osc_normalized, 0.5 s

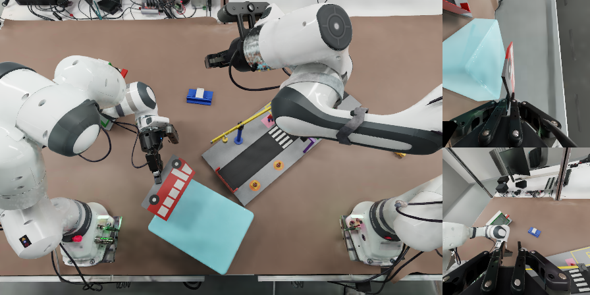R 359 40 477, 39 55 -74, 45 -82 -37, 30. L 117 240 178, -96 -26 -5, -6 3 100, 3. Camera -80 21 1045, 34 1 -94, 0 -100 -1

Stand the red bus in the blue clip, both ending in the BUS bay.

[0.000, 0.000, 0.000, 0.000, 0.000, 0.000, 0.29, 0.332, -0.127, 0.192, -0.246, -0.076, 0.271, 0.99]
